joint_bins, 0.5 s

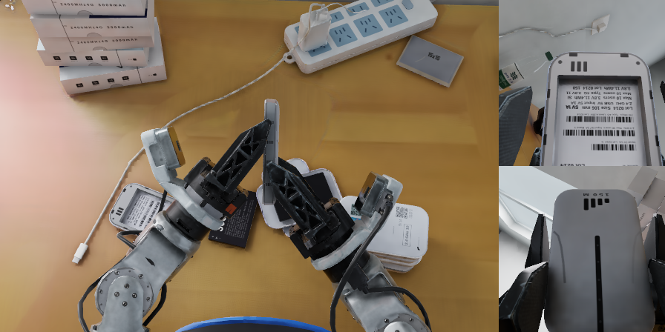R joints -8 -7 15 -4 79 14 30, 305 -7 178, 68 61 40, 52 -1 -85, 63. L joints -17 3 2 -4 -75 34 -23, 338 4 196, 67 -63 40, -51 1 86, 78. Camera 42 8 739, 42 2 -91, 4 -100 0

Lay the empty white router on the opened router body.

128 128 128 128 128 128 128 151 128 128 128 128 129 128 127 243
